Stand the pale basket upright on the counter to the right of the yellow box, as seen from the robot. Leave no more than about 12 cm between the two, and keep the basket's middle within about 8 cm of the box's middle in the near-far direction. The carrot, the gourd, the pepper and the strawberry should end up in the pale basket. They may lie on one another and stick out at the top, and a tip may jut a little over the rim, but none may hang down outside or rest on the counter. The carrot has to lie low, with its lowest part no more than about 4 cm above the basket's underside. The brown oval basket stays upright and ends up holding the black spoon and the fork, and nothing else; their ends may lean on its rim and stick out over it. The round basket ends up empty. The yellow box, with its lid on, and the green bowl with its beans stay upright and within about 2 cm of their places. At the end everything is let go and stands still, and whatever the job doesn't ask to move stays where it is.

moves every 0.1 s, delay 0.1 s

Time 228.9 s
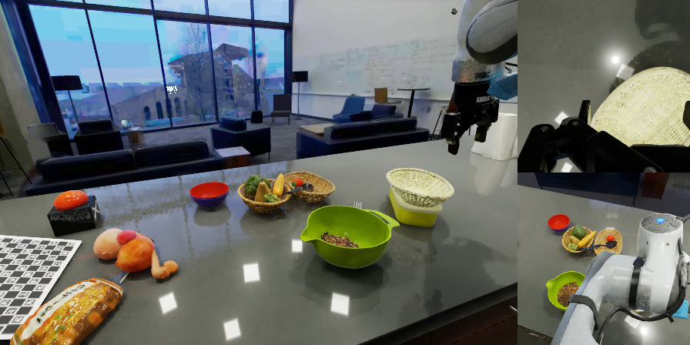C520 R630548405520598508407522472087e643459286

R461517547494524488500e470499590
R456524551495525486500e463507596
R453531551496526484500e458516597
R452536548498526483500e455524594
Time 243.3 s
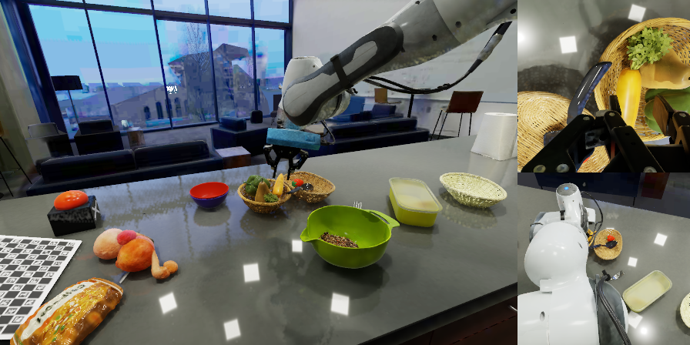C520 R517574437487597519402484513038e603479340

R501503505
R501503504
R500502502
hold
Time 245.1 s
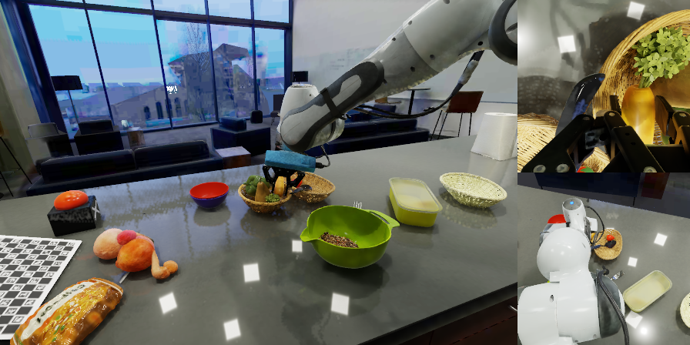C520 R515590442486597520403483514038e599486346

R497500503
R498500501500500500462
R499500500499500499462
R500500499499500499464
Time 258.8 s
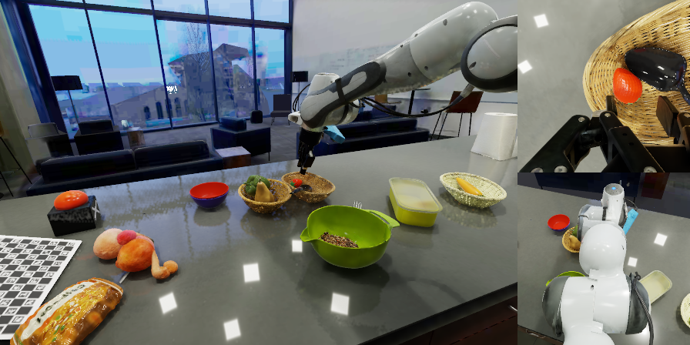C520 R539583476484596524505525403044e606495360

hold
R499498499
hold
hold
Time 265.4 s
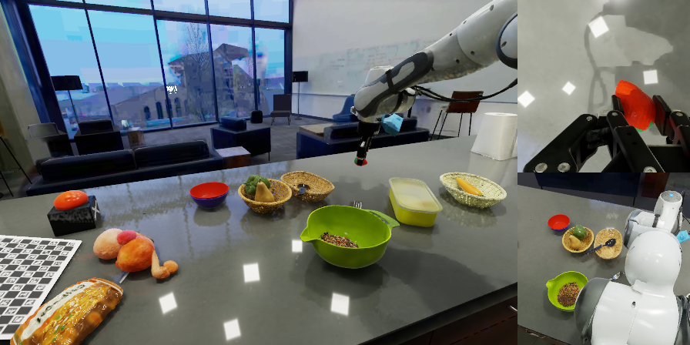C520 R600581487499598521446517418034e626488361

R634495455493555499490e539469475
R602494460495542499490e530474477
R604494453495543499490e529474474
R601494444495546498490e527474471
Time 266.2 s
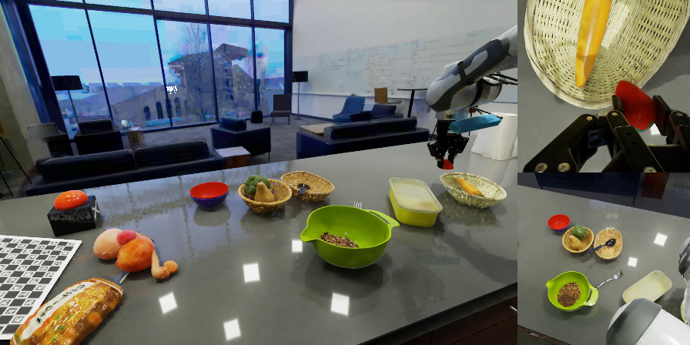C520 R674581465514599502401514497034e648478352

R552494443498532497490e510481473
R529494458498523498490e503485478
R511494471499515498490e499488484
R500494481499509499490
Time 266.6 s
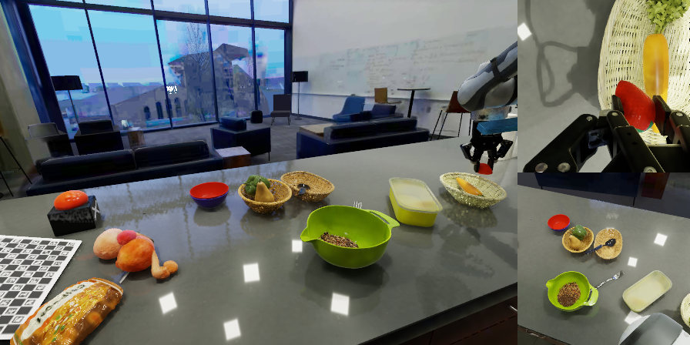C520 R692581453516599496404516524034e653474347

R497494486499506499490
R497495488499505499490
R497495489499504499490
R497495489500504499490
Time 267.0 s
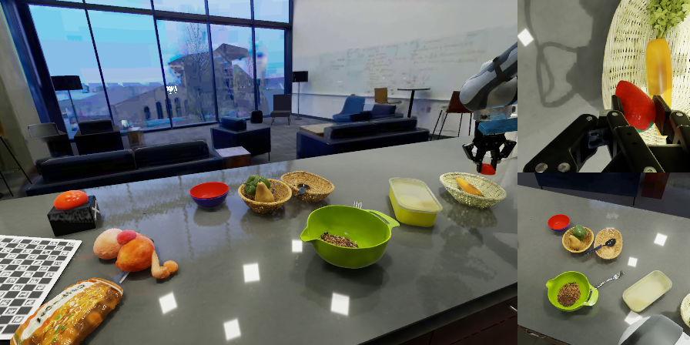C520 R693580450516599495406516529034e653474346

R497495490500503499490
R497496493
R498497496
hold
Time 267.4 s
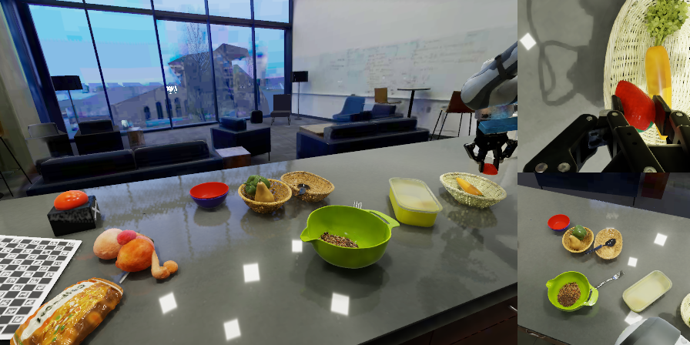C520 R692579448516599494407517531034e652472344

hold
R502502501
R502502502
R502501502
R502501502
R502501502
R501501503
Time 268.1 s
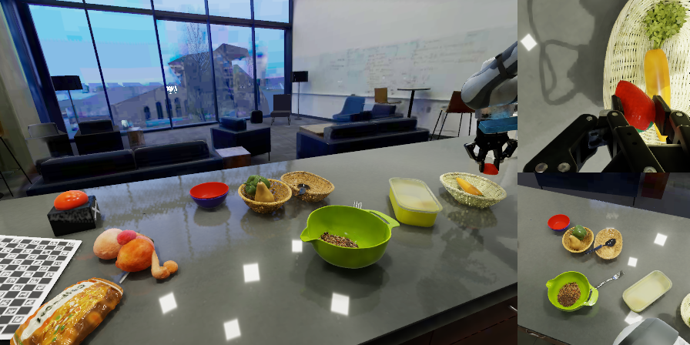C520 R692579447516598494407517532034e652472343

R501501503
R501501503
R501514503
R501526503
R501537504
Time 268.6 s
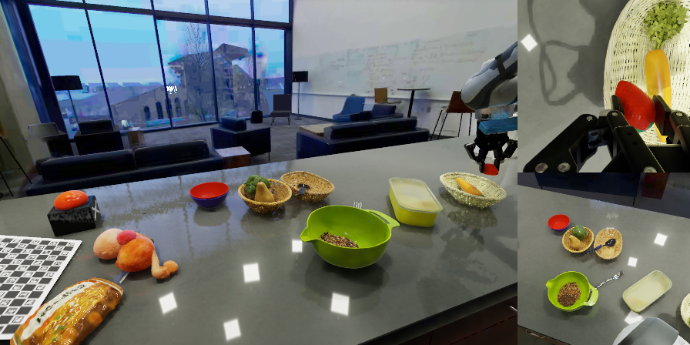C520 R692580447516598494407518532034e652472344

R502544504
R501537503
R501527502
R501514502
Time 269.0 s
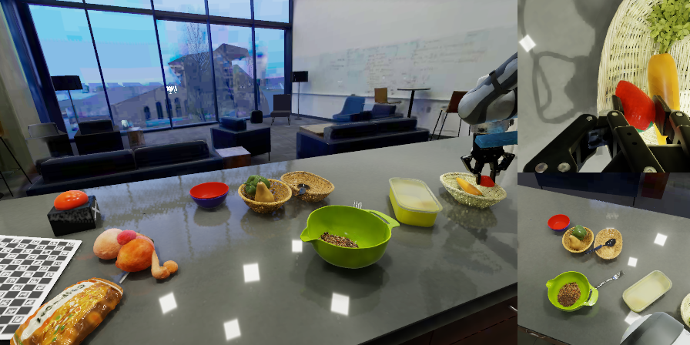C520 R692591448516598493406517531034e653475348

R500505502
hold
hold
R500499501501501500514
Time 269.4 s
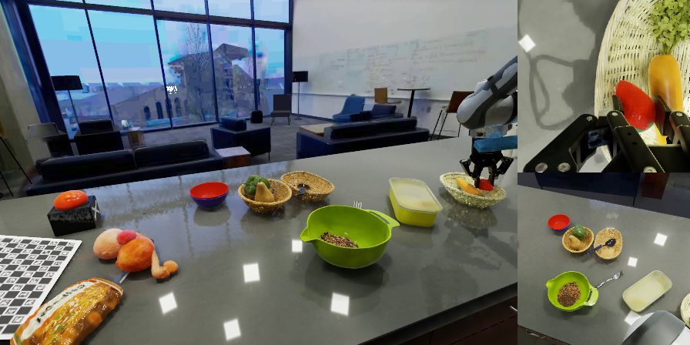C520 R692594448516598493406517531034e654476349

R500499501501501500511
R500499501501501500511
R500498500501500500505
R499490499
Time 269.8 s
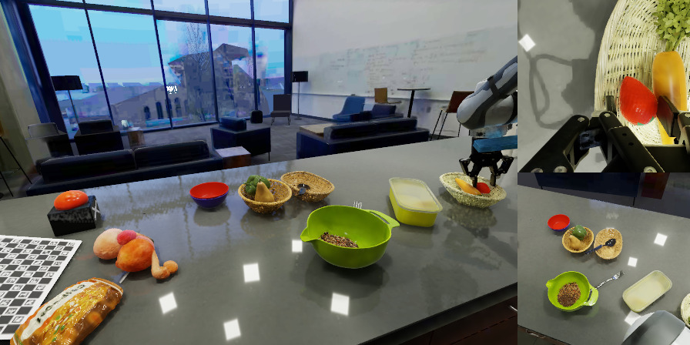C520 R692594448516598494407517532045e654476349

R497483498
R493469497
R489457496
R484450494498500501490
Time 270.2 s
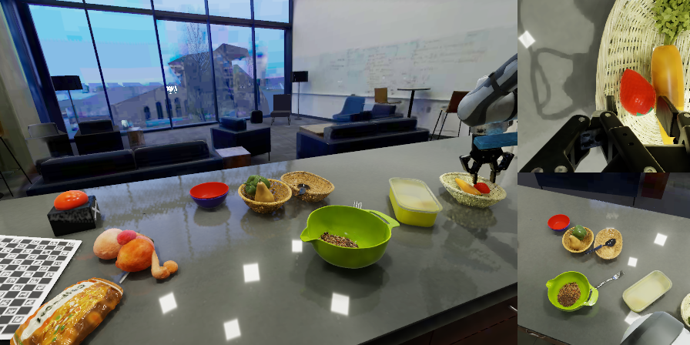C520 R693591449517598495407517532044e653476348

R481448493498500501490
R484462494498500501492
R488478495
R492492495498501502500
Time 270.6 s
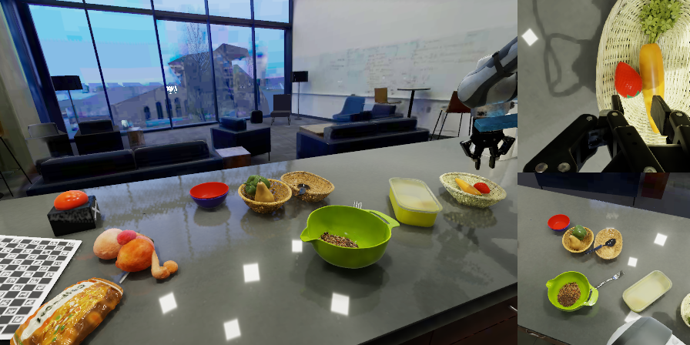C520 R689576449518598496407518531034e650471342

R495499496497501502500
R495501496497501502500
R495501496498500502500
R496500499
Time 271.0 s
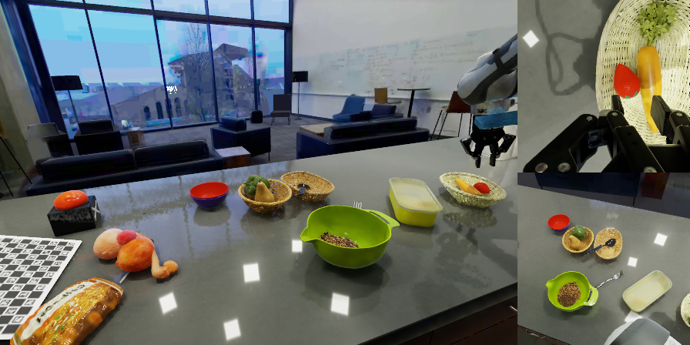C520 R688575448518598495407519532034e650470342

R497500500
hold
hold
hold
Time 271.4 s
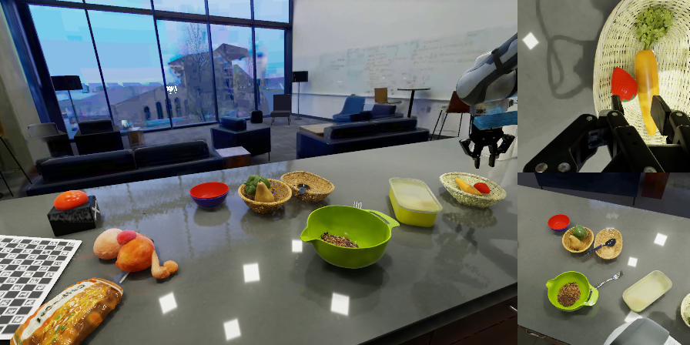C520 R687575447518598494407519531034e650470342

hold
hold
hold
R489502502e497500501
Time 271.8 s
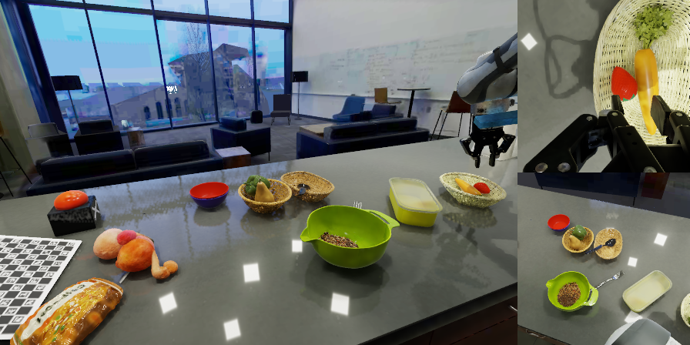C520 R687575448517598494407518532034e650470342

R461505506501500502500e490499501
R419511509502500503500e478497499
R374517506504501504500e466494496
R396515501503501502500e471494494
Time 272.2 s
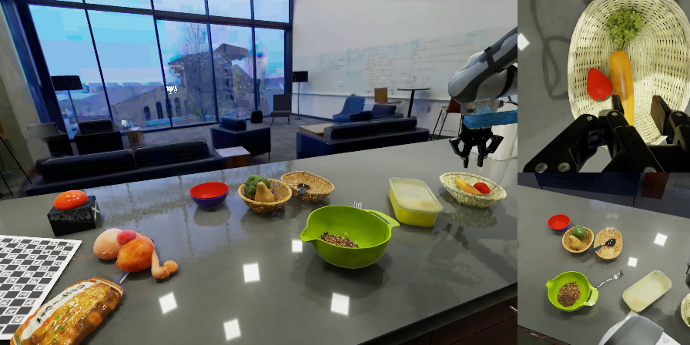C520 R679575449514599495406515532034e649470342

R376518490505502502500e466492488
R361519474506504504500e463489479
R395513474505504503500e472489479
R380514457505504504500e469487473
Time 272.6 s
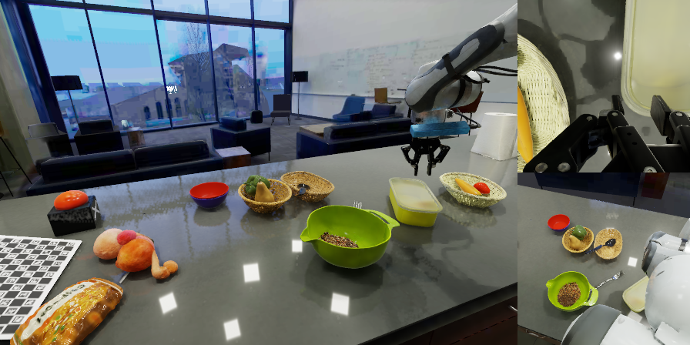C520 R633582449509600497406510532034e637470342

R375514442504505505500e469487468
R409511452504505504500e478488472
R407511441503504504500e479488470
R417511437503505504500e483489469
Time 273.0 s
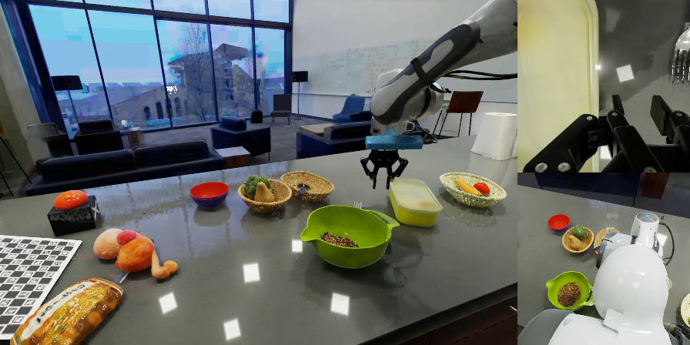C520 R595587436504600498406505535034e627468337

R426510437503505504500e486489470
R446507448503505503500e491491473
R474502468503504502500e497492480
R496499486503503501500
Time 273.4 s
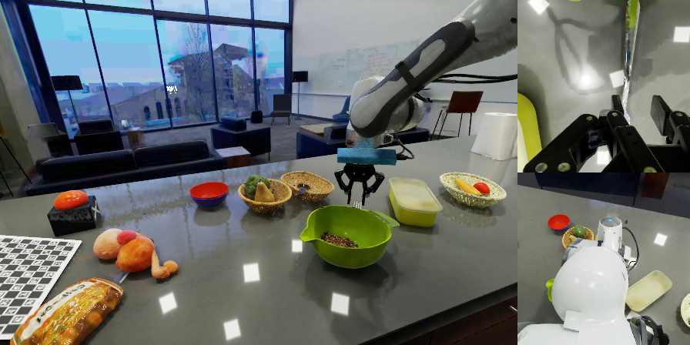C520 R571591419501600497407502537034e622466332

R508497497503503501500
R509497500503502501500
R506498499503502501500
R504498497503501501500
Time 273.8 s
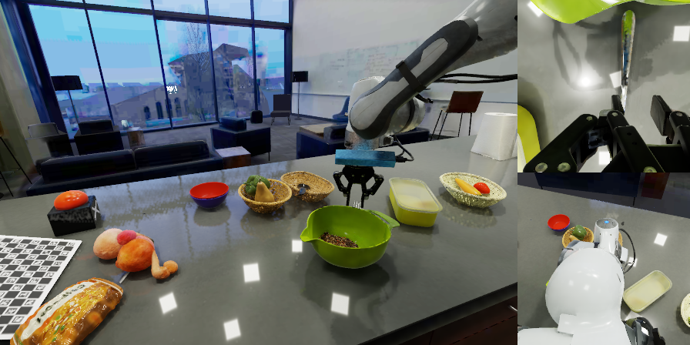C520 R570591418501600498408502539034e622466330

R503498496
R501498496
R500498497
hold
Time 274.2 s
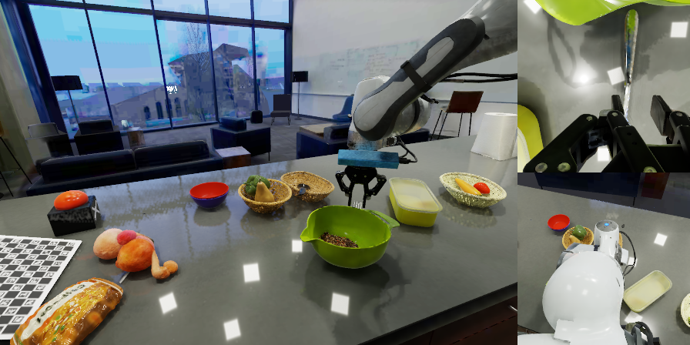C520 R571591417500600500408500539034e622465328

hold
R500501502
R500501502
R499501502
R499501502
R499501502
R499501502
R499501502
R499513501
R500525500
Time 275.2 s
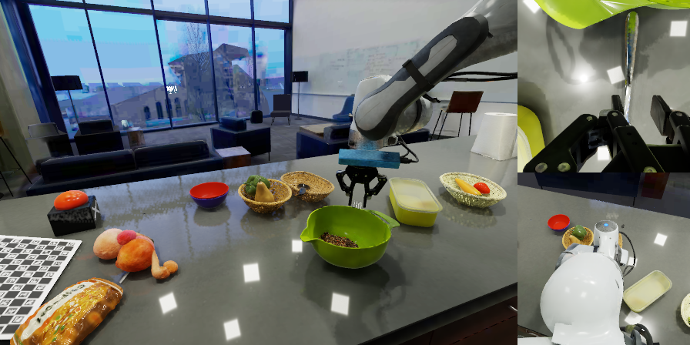C520 R571590416500600500408500540034e623465328

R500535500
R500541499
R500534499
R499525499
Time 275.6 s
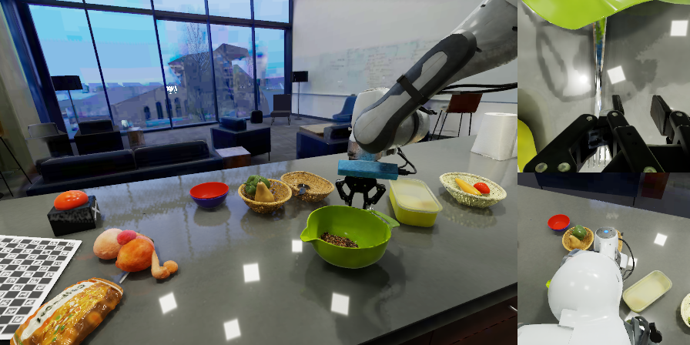C520 R572599416500600500408500540034e620467331

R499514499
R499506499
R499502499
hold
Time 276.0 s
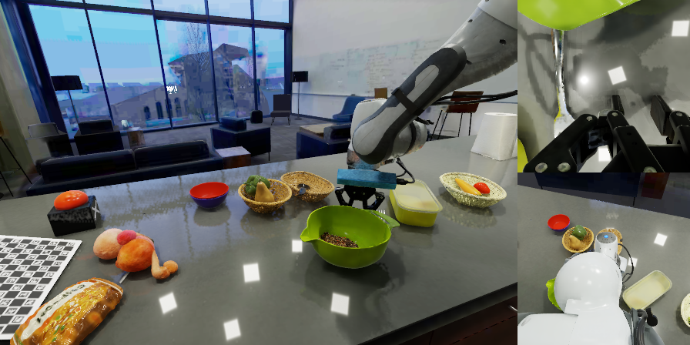C520 R572604416500600500408500540034e619469334

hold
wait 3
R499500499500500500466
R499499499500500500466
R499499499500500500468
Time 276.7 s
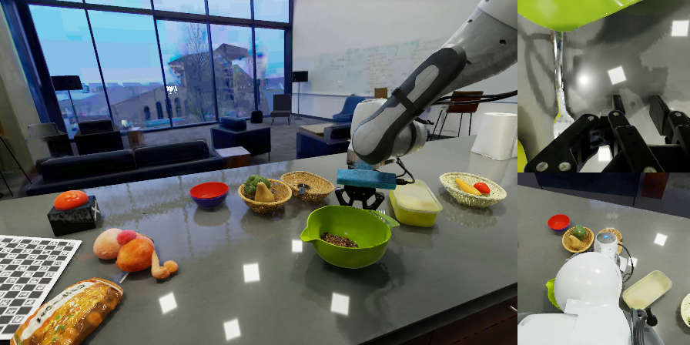C520 R572604416500600500408500540027e619469334

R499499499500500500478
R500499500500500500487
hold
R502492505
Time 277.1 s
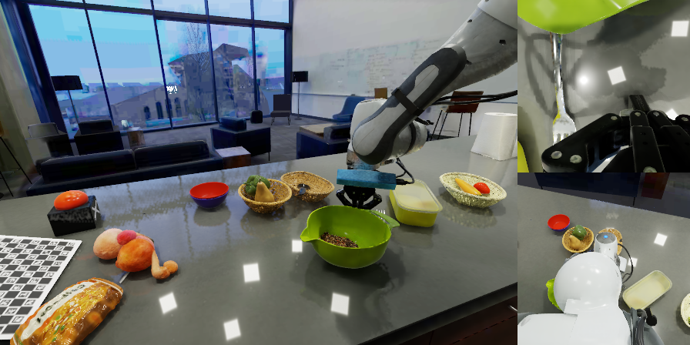C520 R571604416500600500408500540000e619469334

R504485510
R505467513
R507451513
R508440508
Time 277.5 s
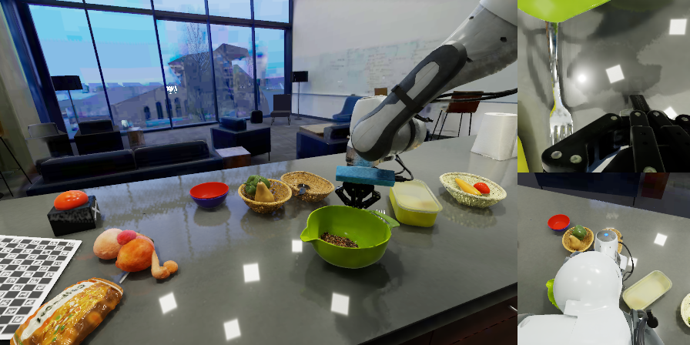C520 R571602418500600501408499540000e619468334

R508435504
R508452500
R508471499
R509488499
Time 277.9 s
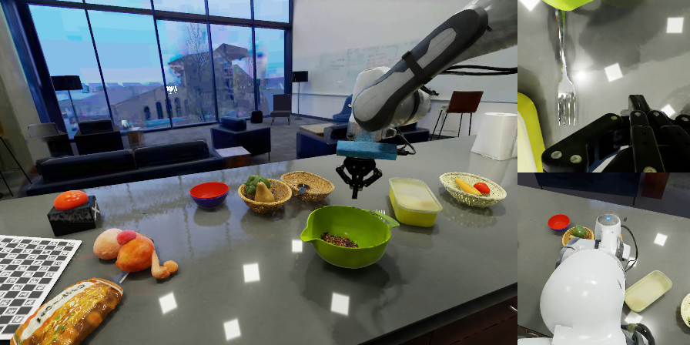C520 R571584420499600502409498540000e623464327

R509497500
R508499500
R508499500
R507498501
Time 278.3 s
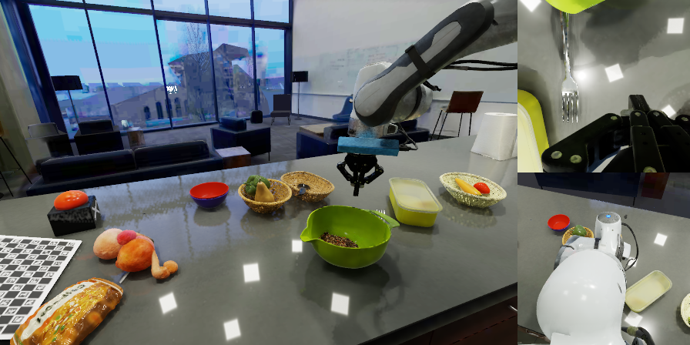C520 R571583420499600501409499541000e624464326

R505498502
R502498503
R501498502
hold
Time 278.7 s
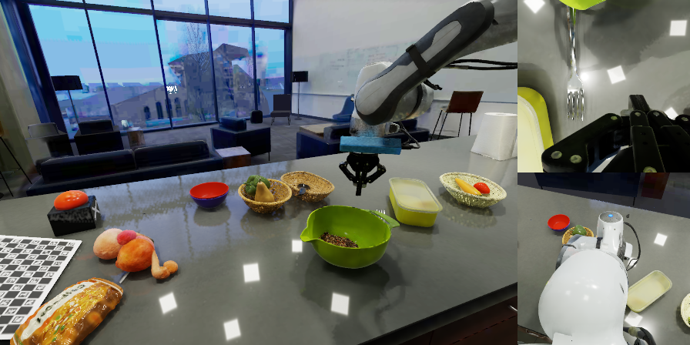C520 R573583420500600500408500540000e624464326

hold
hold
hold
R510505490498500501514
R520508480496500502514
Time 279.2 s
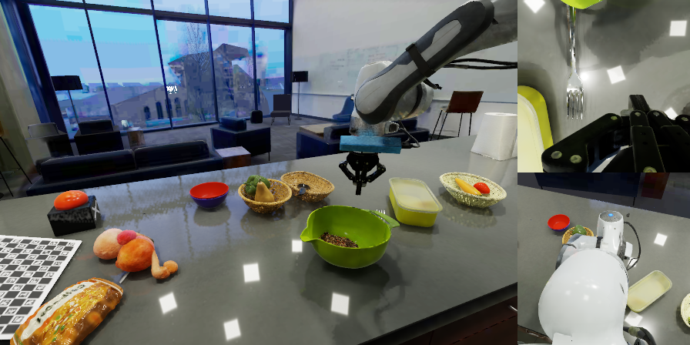C520 R573582420500600500408500540001e624464326

R526512471494500503531
R527511467494500504522
R523507468495500504519
R518504471496500504513
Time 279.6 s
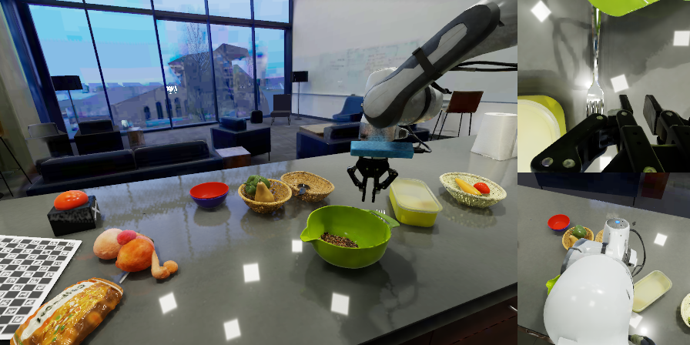C520 R580587415499600494408502539024e626463325

R514502475497501504505
R509503478498501503500
R506504481499501503500
R504504484
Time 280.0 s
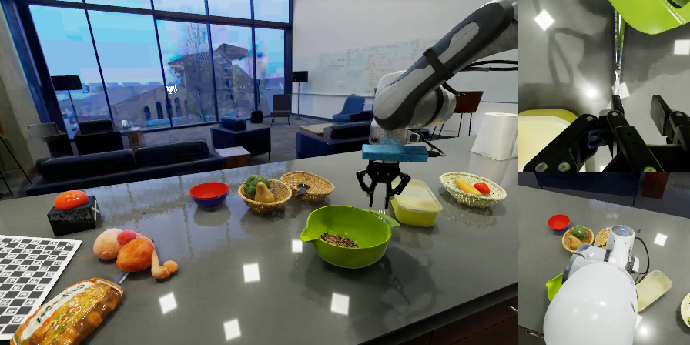C520 R584588409498600490408502538034e628462322

R503504486
R502505488501502503500
R502505489502502503500
R501504491502502503500
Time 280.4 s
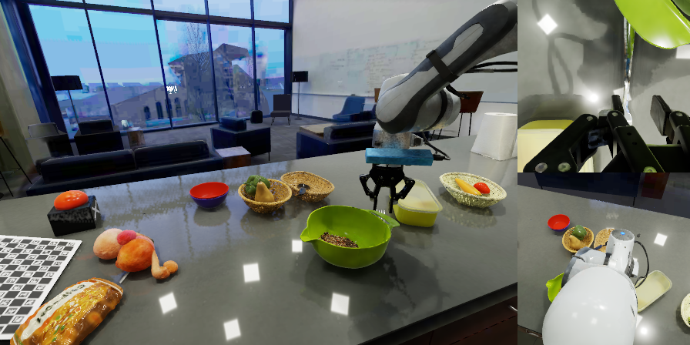C520 R585590406499599489407503538034e628462322

R500502493502501503500
R499500496502501503500
R498498497503501503500
R498498498503502503500
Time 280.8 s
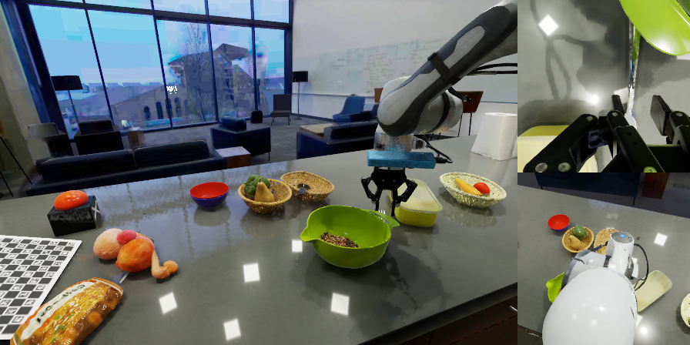C520 R586591405499599488407503538034e628462321

R498498497503502503500
R499498497502501502500
R499499497
R499499498
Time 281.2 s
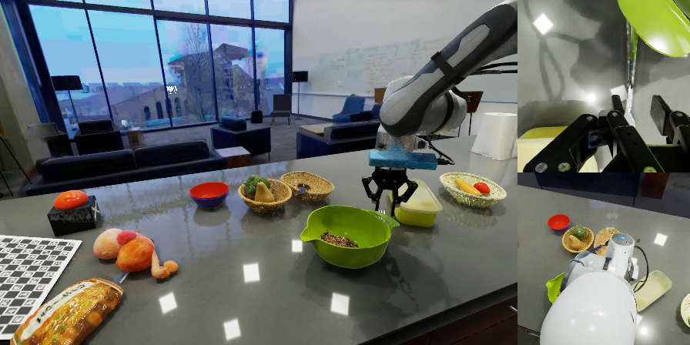C520 R586591404497599490408501539034e629461320

hold
hold
hold
R498501501
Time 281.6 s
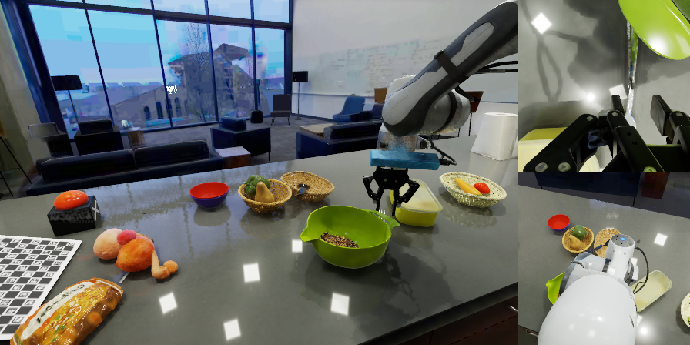C520 R586591404496599491408500539034e629461319

R498501501
R498501501
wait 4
R499512501
R499522500
R499532499
R499538497
R500533497
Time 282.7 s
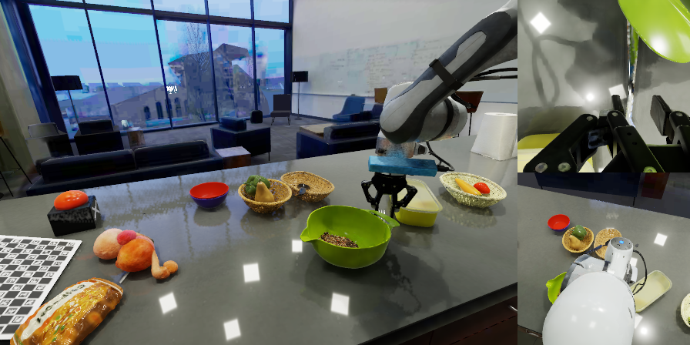C520 R585596404496600491408500539034e628462322

R500525497
R500514498
R500506499
hold
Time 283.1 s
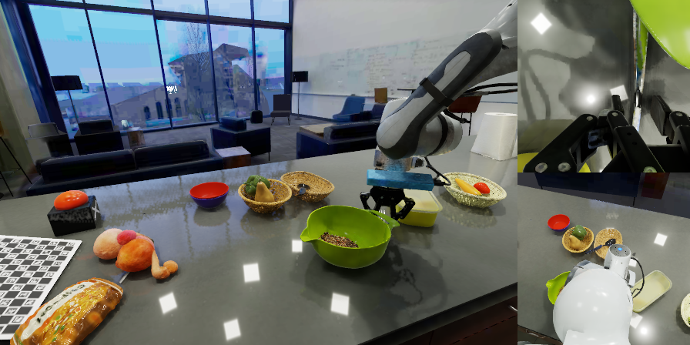C520 R585603403496599490408500539034e625464326

hold
hold
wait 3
R500500499500500500467
R501499499500500500467
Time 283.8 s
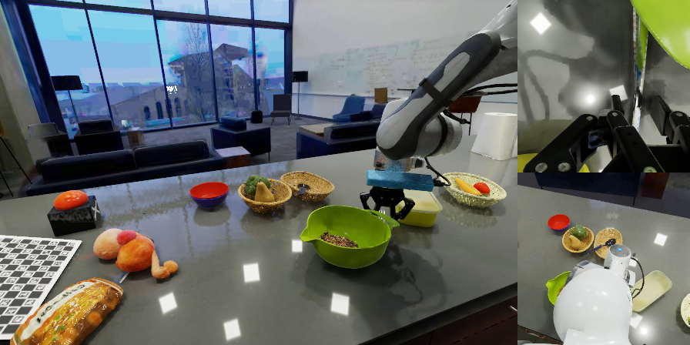C520 R585603403496599490408500539032e625464326

R500499499500500500469
R500499499500500500478
R500499499500500500487
R501499499500500500493
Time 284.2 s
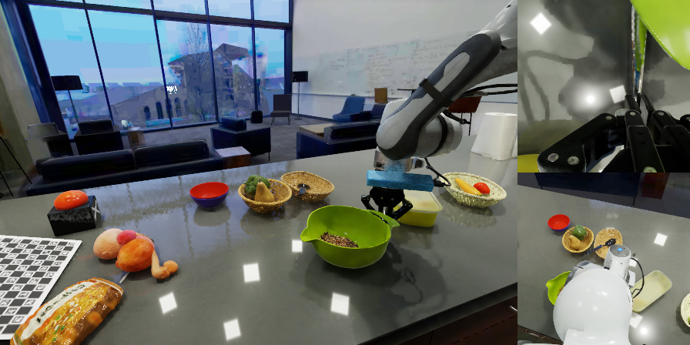C520 R585603403496599490408500539007e625464326

R501490503500500500493
R501480506500500500493
R502473519
R503469531
R505471535
